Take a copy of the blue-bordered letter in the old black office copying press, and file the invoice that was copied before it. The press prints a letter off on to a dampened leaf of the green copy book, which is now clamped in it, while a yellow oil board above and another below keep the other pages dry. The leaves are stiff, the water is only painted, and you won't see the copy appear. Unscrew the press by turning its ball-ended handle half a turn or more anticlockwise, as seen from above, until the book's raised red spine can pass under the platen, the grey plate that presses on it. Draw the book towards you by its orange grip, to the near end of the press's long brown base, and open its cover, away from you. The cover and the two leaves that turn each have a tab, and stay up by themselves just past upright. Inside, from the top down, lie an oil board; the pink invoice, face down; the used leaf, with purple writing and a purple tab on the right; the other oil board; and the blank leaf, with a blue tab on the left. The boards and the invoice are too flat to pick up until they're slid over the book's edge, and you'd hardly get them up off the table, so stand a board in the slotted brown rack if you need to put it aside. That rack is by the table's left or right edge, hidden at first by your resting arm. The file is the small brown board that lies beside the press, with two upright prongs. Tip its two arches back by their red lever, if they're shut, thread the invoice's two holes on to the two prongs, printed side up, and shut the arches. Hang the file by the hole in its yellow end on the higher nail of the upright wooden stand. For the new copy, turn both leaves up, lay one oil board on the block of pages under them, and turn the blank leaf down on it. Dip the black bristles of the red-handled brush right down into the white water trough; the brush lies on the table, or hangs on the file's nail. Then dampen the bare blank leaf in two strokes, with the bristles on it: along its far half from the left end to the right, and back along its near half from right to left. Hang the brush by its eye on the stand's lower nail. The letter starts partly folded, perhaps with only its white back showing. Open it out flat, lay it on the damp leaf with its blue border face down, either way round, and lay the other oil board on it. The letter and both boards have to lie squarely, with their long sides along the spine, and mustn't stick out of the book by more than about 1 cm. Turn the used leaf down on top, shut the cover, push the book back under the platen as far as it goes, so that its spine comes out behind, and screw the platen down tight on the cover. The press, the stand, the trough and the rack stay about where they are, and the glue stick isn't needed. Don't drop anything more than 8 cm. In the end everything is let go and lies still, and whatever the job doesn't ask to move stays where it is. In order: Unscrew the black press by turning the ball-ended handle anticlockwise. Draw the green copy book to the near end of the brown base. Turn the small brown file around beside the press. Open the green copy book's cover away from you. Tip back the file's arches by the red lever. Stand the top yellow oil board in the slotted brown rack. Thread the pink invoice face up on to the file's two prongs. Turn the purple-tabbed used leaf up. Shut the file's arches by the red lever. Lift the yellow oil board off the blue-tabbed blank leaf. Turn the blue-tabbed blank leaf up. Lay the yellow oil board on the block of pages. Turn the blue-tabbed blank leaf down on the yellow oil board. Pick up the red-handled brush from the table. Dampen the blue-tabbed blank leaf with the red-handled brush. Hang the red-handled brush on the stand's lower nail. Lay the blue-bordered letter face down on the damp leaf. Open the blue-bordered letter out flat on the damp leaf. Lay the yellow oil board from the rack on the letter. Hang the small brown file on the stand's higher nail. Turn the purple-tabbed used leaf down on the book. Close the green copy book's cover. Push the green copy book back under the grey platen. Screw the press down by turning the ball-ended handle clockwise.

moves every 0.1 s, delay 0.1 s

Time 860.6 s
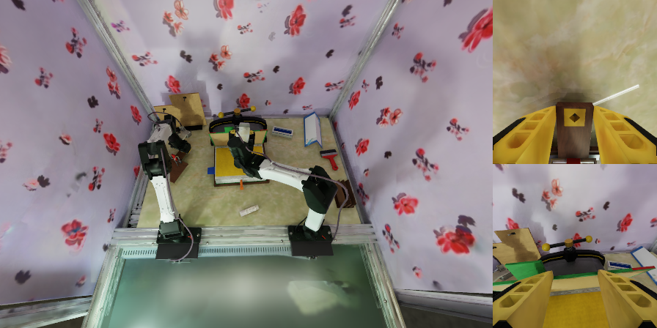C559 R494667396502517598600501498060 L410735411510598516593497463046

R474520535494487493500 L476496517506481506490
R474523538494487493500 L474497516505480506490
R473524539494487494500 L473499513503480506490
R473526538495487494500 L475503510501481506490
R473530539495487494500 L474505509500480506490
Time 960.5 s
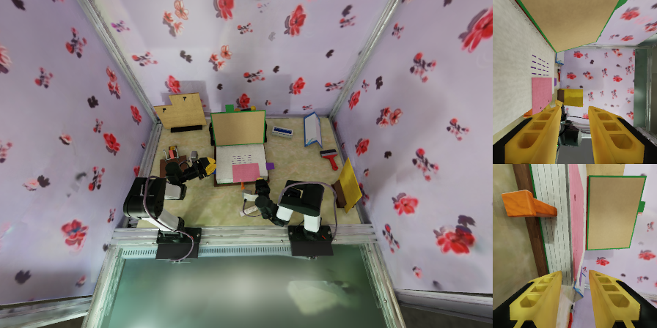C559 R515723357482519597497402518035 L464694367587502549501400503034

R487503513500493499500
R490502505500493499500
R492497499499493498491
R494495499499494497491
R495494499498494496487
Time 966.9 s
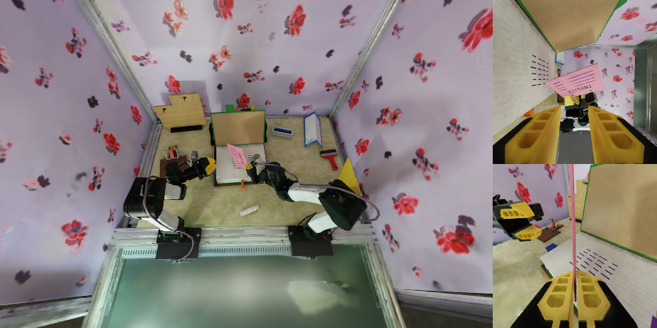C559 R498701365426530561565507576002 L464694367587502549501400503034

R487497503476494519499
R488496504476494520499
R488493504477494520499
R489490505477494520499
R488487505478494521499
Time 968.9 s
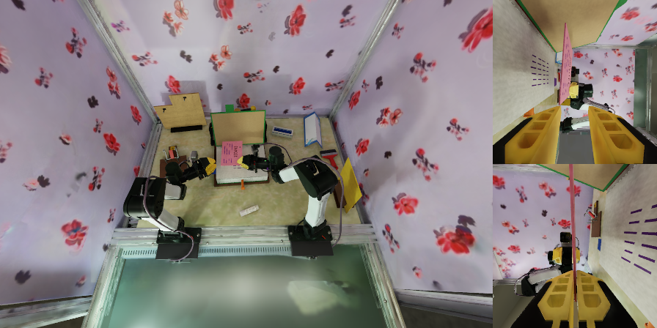C559 R489697372401508512508600504002 L464694367587502549501400503034

R500490501497497505499
R500494502499498503499
R500496503
R500497504
R501497504
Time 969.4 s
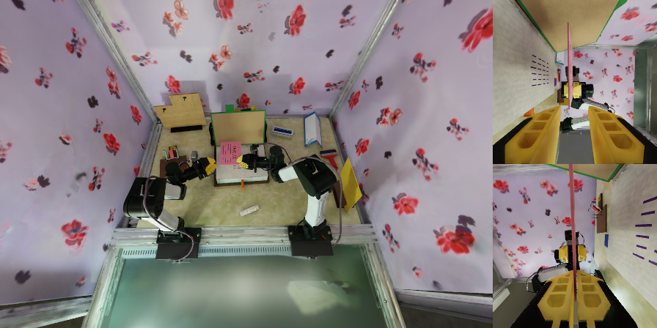C559 R488695371400504509504600498002 L464694367587502549501400503034

R500497504
R500497505
R500497505
R500497504
R501498504
R501498504
R501498504
R501498504
R501498504
R500498504
R499498503
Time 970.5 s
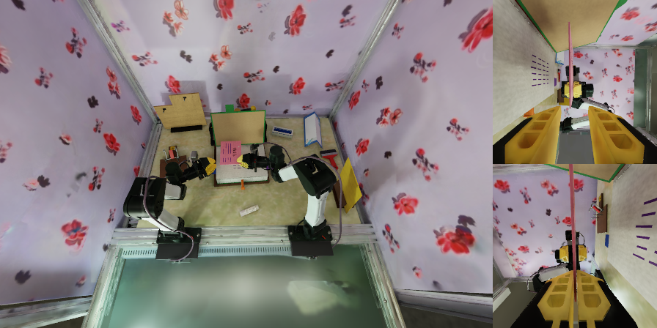C559 R489694372400503508503600499002 L464694367587502549501400503034

hold
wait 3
L508497507501499500500
L516495514502499499500
L515494515
L518494516
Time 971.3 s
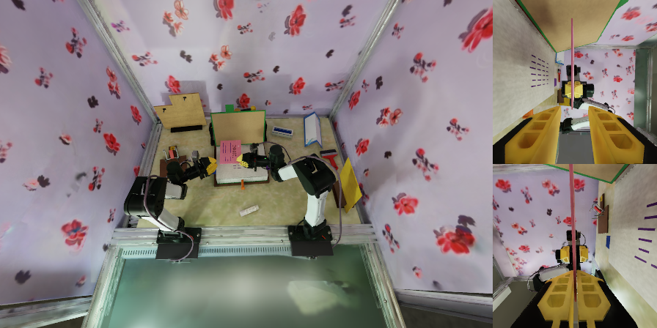C559 R488694372400503508503600499002 L467694368588503548501400503034

L517493515503498499500
L515494513502498499500
L513495513502498499500
L512494512502497499500
L513494512502498499500
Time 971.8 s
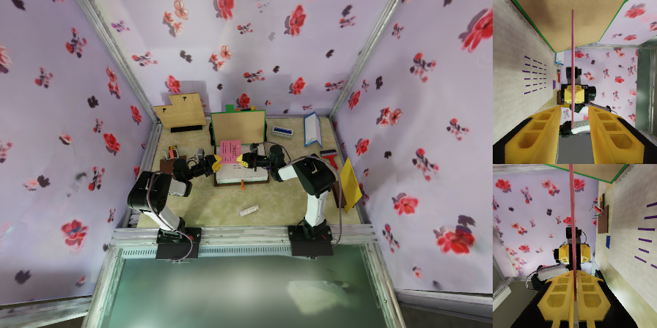C559 R488694372400503508503600499002 L472694371588503548501400504034

L512494511
L509495510
L506495508
L504495506
L504494505502499499466
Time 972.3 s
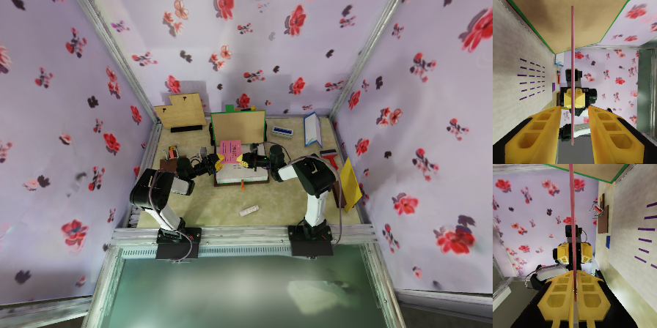C559 R488694372400503508503600499002 L475695373587503549501400503034

L504494505502499499466
L504494505502499499487
L504494504
L504494504
L504494504
L503496502501500499499
L502498500
L501500498500501500499
L500500498
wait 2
L501500498
L501500498
hold
R500501500500500500530
R500501500500500500530
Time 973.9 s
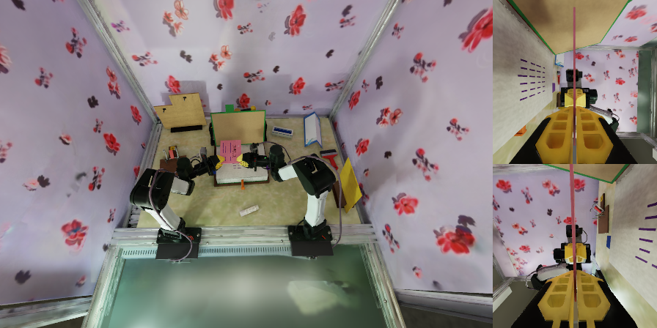C559 R488694372400502508502600499007 L475695373587503549501400504001

R500501499500500500518
hold
hold
hold
hold
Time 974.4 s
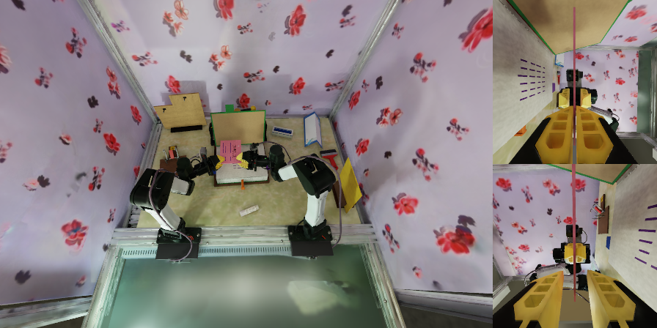C559 R488694372400502508502600501030 L475695373587503549501400504001

hold
R514501495
R528501490498500500500
R537501488 L495495497501492500499
R539492489 L490489496502485499499
R525485491502498502500 L483484496503478499499
R512483491503497502500 L478482500504474499499
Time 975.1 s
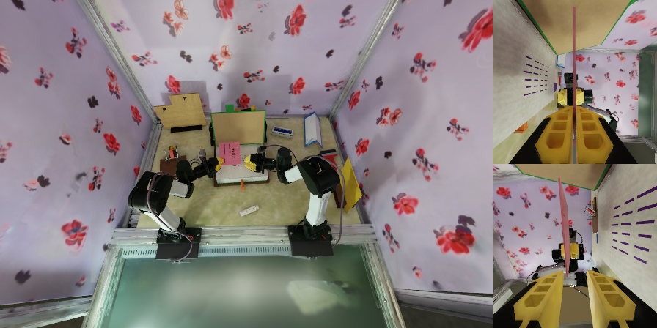C559 R499698372401505510504600496030 L473695370584504554502400504001

R503486491503497502500 L471491505502471499499
R502488492502497502500 L467500508499469500499
R488491499508498499500 L466505510498470500499
R475493506514497497500 L466505510498472501499
R470494512517498496500 L469503509499476501499
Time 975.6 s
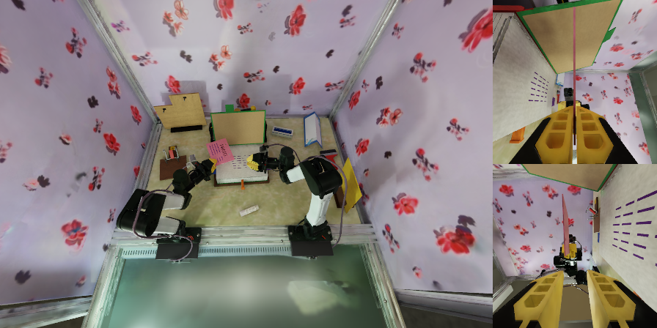C559 R500696371400504508504600500030 L464693370564503577501400503001

R464500517519499494500 L468504509499477501499
R464512520518502492500 L466505509499476501499
R471515517513503492500 L471505507499480501499
R469515517515503490500 L467504508499478502499
R466514518518503489500 L463503509500476502499
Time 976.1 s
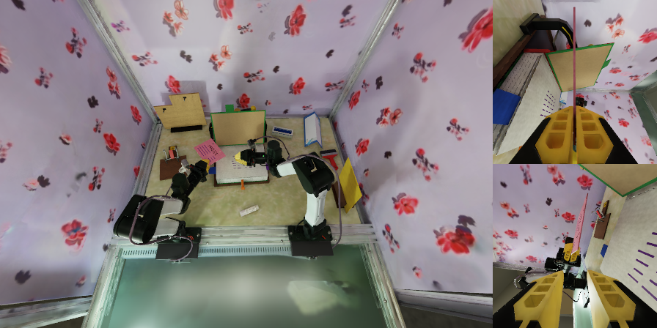C559 R486694375400506504507596526030 L454696372543507590501400507001

R472511516515503491500 L469501507500480502499
R471514514516503490500 L466503507499478502499
R469517516517503488500 L462503508499476502499
R475514514513503490500 L468502506500480502499
R472513513515502490500 L465503506499478502499
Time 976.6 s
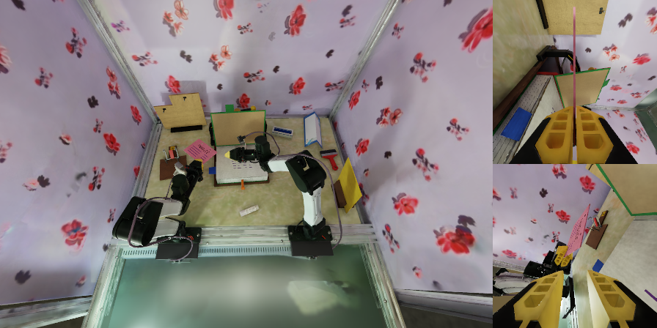C559 R473696379401514505514587547030 L445698374522510597501400509001

R470515514517502488500 L460506506498475502499
R463515518521502487500 L454508507497472503499
R460515516523502486500 L451510507496470503499
R462516514524502485500 L450510507496469502499
R464518515524502484500 L451508507496469502499
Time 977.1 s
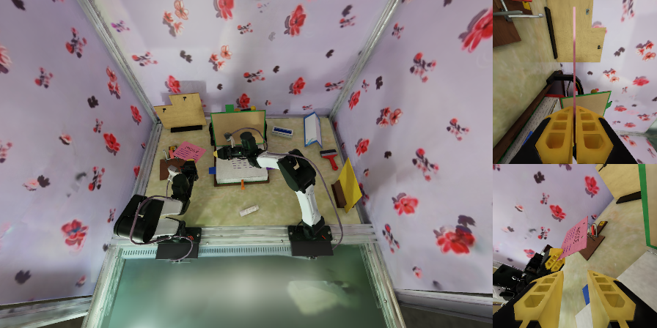C559 R458698383403521508521570569030 L432701376495514599502401514001

R466518516524502483500 L453505508497468501499
R467518516524502483500 L454503507498468501499
R468518514524502483500 L456507505498468501499
R470518513523501483500 L458511502497469501499
R481518509516502486500 L468507501499476501499
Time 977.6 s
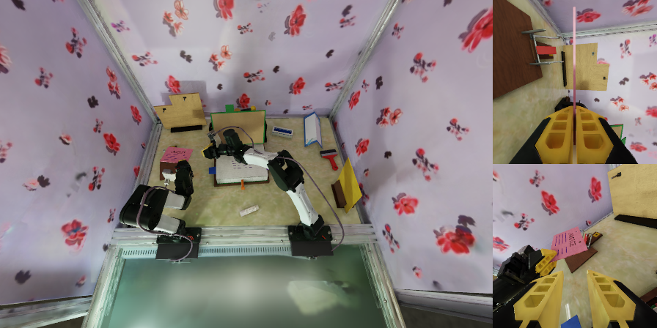C559 R442701387406530515527541587030 L419707378463520591500402521001

R484517508515502487500 L472506500499477501499
R486516508514502487500 L475508499499478501499
R483513509514502489500 L478510500499479501499
R488511505511502491500 L483508499499484501499
R490511503509502491500 L487502498500488501499
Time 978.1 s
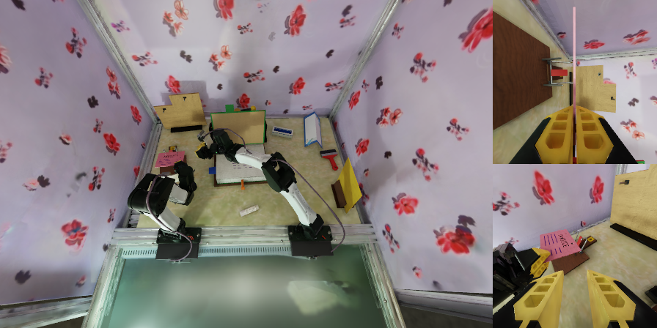C559 R434704390409536521530519594030 L411712378444523579496403525001

R492510504508502492500 L490497499501491501499
R491508505508502492500 L493497500501493501499
R492508504507502493500 L494498501500495501499
R492509503506501493500 L495499501500495501499
R492509503506501493500 L495499501500496500499
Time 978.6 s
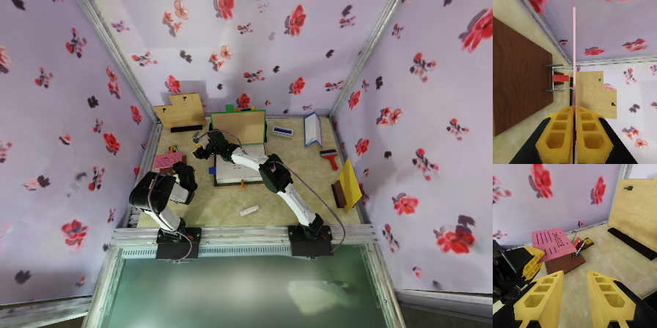C559 R430705391411539525530506595030 L409712377440522577495403524001

R493509502505501493500 L496499501500496500499
R496509501503502494500 L496499501500496501499
R498508500502502495500 L496499501500496501499
R499508500501502496500 L496499501500496501499
R500507501500502497500 L495499501500496501499
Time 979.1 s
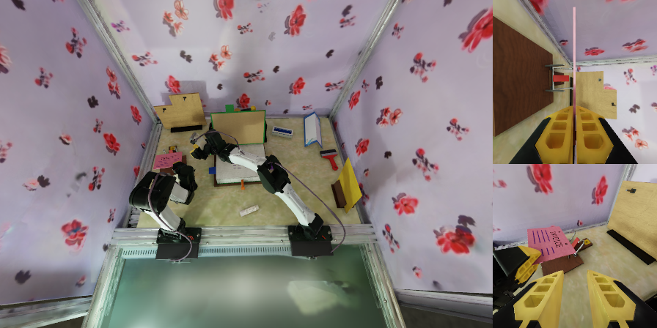C559 R428706391413541527529500596030 L409712377439522576495403524001

R500506501500502498500 L496499501500496501499
R499506501499502498500 L496499501500496501499
R499506501499502498500 L496499501500496501499
R499506501499502498500 L495499501500496501499
R500506501499502498500 L495499501500496501499
R499505501499502498500 L496499501500497501499
R499504500 L497499501500497501499
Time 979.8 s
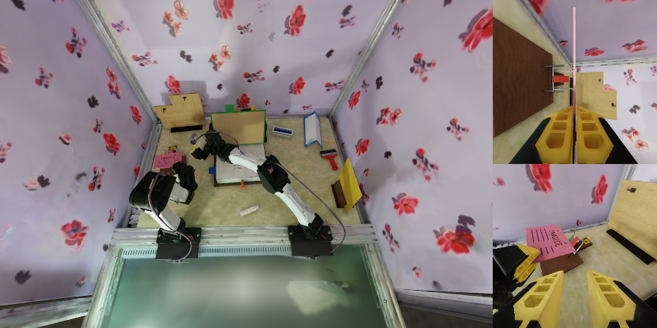C559 R428707391413541527530499596030 L409712377439522576495403524001

R499503500 L498499501
R500503500 L498499501
R499503499 L497498501
R499503499 L497499501
R499503500 L497499501
R499503500 L497499501
R499503499 L497498501
R500503500 L498498502
R499503499 L498499501
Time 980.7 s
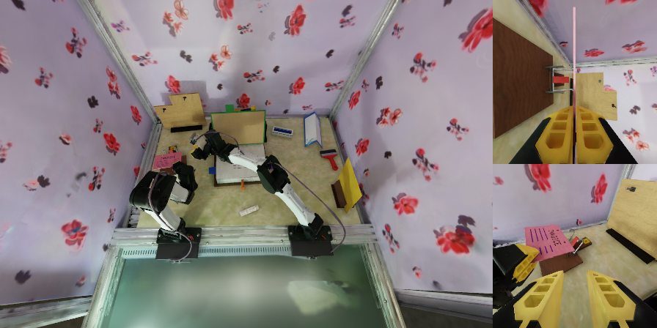C559 R428707391413541528530499595030 L408712377438522575495403524001

R499503499
R500503500
R499503499
R499503499
R500503500
R500503499
R499503499
